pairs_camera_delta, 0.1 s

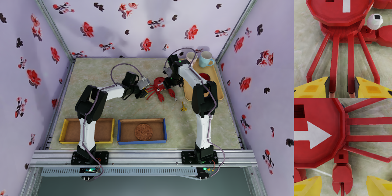R 159 -81 1069, -8 36 93, 90 -38 23, 51. L -12 -49 1082, 64 4 77, 45 78 -42, 28. Camera 949, 1 -51 -86

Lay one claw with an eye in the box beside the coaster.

R: position x=+5 y=+20 z=+5 rotation rx=-4.4 ry=+1.1 rz=-0.9 grip=+1 | L: position x=-6 y=+11 z=+8 rotation rx=-2.9 ry=-2.0 rz=-0.1 grip=-11
